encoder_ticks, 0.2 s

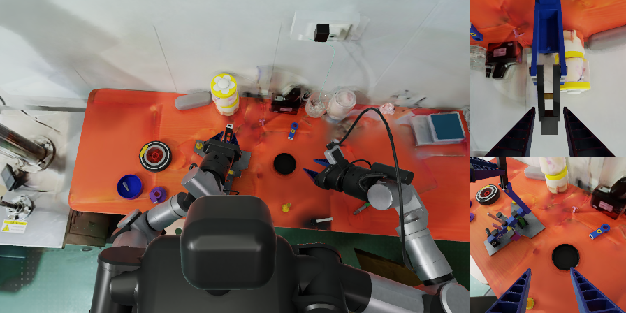R joints 28 -75 -27 -125 -109 48 -123, 330 -287 251, 52 58 -63, 64 -75 -17, 50. L joints -32 14 -42 -123 169 -84 49, 447 -18 233, 78 -21 -59, 27 96 0, 37. Camera 41 -34 1244, 31 0 -95, -1 -100 0
2370,1195,1743,631,805,2591,654,50,1683,2211,1572,647,3973,1090,2610,37

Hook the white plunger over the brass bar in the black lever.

2370,1195,1743,631,805,2591,654,50,1687,2212,1569,618,3969,1066,2613,50
